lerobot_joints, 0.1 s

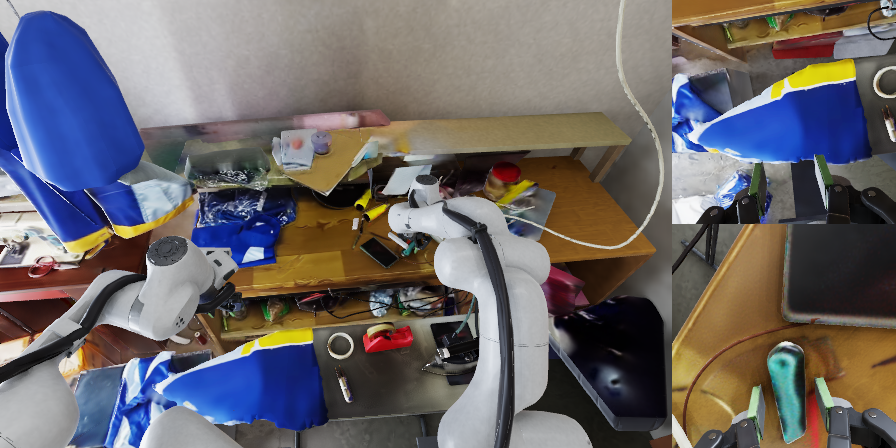R joints -5 49 5 -86 -5 135 -134, 712 -282 15, 0 0 -100, 68 73 0, 50. L joints -35 -55 43 -161 41 120 -21, 348 321 257, 17 0 -99, 1 -100 1, 48. Camera -101 41 1079, 67 -3 -75, -6 -100 -1
{"right_j1.pos": -5.1, "right_j2.pos": 49.1, "right_j3.pos": 4.9, "right_j4.pos": -85.8, "right_j5.pos": -5.4, "right_j6.pos": 134.5, "right_j7.pos": -133.6, "right_grip.pos": 57, "left_j1.pos": -34.5, "left_j2.pos": -54.8, "left_j3.pos": 43.2, "left_j4.pos": -160.9, "left_j5.pos": 40.5, "left_j6.pos": 119.7, "left_j7.pos": -21.5, "left_grip.pos": 55}

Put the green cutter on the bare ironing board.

{"right_j1.pos": -5.0, "right_j2.pos": 49.2, "right_j3.pos": 4.9, "right_j4.pos": -85.7, "right_j5.pos": -5.4, "right_j6.pos": 134.6, "right_j7.pos": -133.6, "right_grip.pos": 12, "left_j1.pos": -34.5, "left_j2.pos": -54.8, "left_j3.pos": 43.2, "left_j4.pos": -160.9, "left_j5.pos": 40.5, "left_j6.pos": 119.7, "left_j7.pos": -21.5, "left_grip.pos": 55}
